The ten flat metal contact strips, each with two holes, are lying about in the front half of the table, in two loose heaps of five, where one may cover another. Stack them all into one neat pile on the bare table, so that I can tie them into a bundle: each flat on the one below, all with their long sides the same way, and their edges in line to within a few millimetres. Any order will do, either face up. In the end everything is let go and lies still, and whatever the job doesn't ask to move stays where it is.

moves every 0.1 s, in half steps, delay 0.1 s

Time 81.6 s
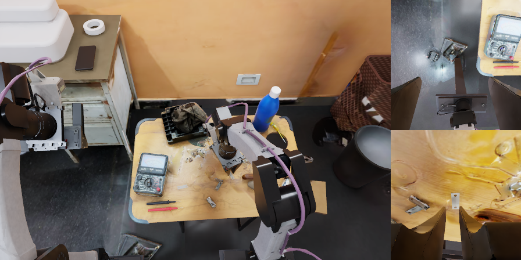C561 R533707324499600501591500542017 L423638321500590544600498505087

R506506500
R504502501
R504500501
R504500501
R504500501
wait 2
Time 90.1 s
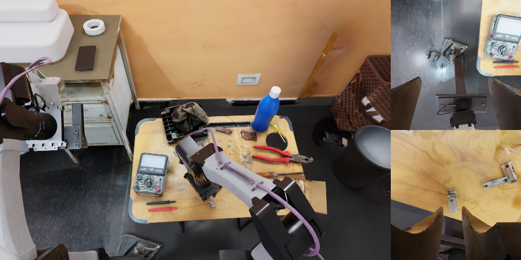C561 R514704302498600502585500552023 L423638321500590544600498505087

R491470519504642513495
R490472514504654513500
R510480532503624510500
R535488550499592504500
R546494559499562503500
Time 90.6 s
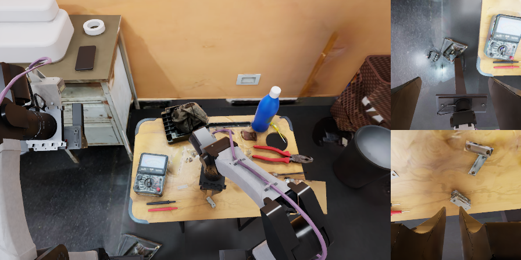C561 R514701306497600506597504477017 L423638321500590544600498505087

R529494545501536502500
R520498544501530502500
R518500545501528502500
R520502548501530502500
R513498540503524503500
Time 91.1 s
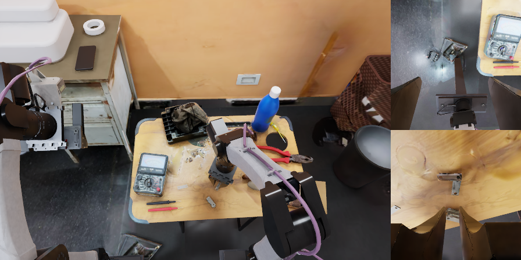C561 R521704312500600502588501452017 L423638321500590544600498505087

R505498528503514503500
R502500518503508501500
R502504512
R502504508501504502500
R504506501
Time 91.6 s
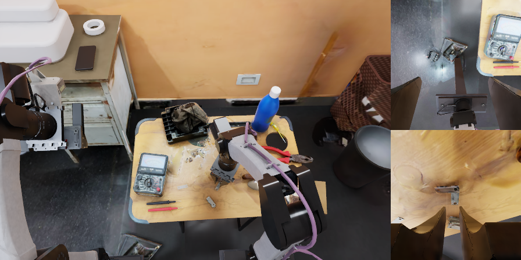C561 R522706314500600501585501447017 L423638321500590544600498505087

R507510496
R507512496
R506512498
R505506503
R504504501
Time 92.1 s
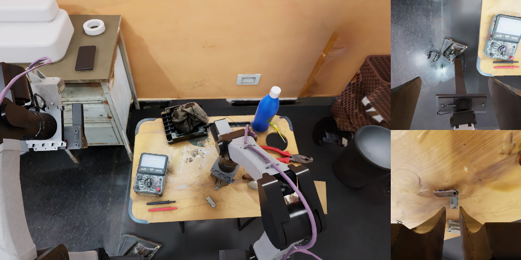C561 R522708314500600502584501446017 L423638321500590544600498505087

R505502503
R505500503
R505500503
R504500501
hold
hold
